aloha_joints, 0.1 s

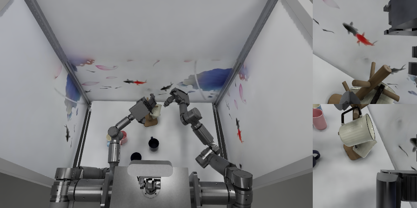R joints -54 106 -130 82 142 67 73, 635 -118 307, -1 64 -77, -75 51 43, 124, tips -61 -27 152, -103 -169 146, -78 -190 142, -6 -90 64. L joints -100 -112 -96 86 -81 -57 -37, 577 72 332, 62 10 -78, 72 -46 52, 103, tips -60 58 143, -83 172 130, -63 201 127, -11 105 32. Camera -106 -17 1418, 54 0 -84, 2 -100 1
[-1.745, -1.952, -1.682, 1.501, -1.408, -0.993, -0.649, 0.80, -0.060, 0.058, 0.143, -0.083, 0.172, 0.130, -0.063, 0.201, 0.127, -0.011, 0.105, 0.032, -0.934, 1.841, -2.261, 1.434, 2.483, 1.163, 1.270, 1.00, -0.061, -0.027, 0.152, -0.103, -0.169, 0.146, -0.078, -0.190, 0.142, -0.006, -0.090, 0.064]

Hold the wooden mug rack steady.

[-1.798, -1.981, -1.647, 1.413, -1.394, -0.827, -0.730, 0.81, -0.059, 0.058, 0.143, -0.082, 0.171, 0.130, -0.062, 0.201, 0.127, -0.011, 0.105, 0.032, -0.934, 1.841, -2.261, 1.434, 2.483, 1.163, 1.270, 1.00, -0.062, -0.027, 0.152, -0.103, -0.170, 0.146, -0.079, -0.190, 0.142, -0.006, -0.090, 0.064]
